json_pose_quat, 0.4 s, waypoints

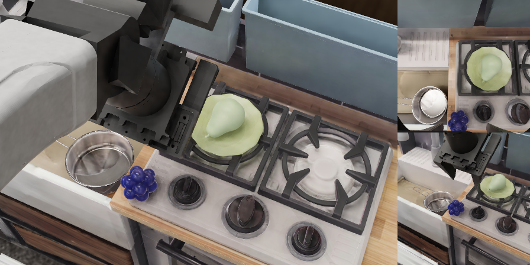R 279 22 100, 48 1 -88, 0 -100 -2, 62. Camera 13 -162 606, 49 23 -84, 42 -91 0
{"arm": {"position": [0.279, 0.022, 0.100], "rotation": [0.007, -0.969, 0.002, -0.248], "gripper": 0.062}}

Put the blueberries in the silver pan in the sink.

{"arm": {"position": [0.248, 0.028, 0.086], "rotation": [-0.001, -0.978, -0.001, -0.209]}}
